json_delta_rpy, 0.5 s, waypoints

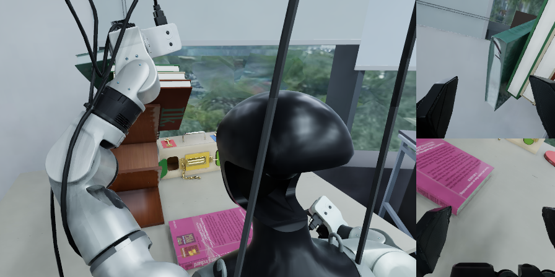R 242 -216 107, 88 36 -32, 45 -84 28, 81. L 400 139 522, 100 1 0, 0 -21 -98, 62. Camera -176 130 541, 89 -24 -38, -26 -97 0

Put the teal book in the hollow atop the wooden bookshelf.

{"right": {"position": {"x": 0.0, "y": 0.0, "z": 0.1}}, "left": {"position": {"x": 0.0, "y": 1.8, "z": 1.0}, "rotation": {"roll": -0.4, "pitch": -0.1, "yaw": 0.7}, "grip": 0.78}}
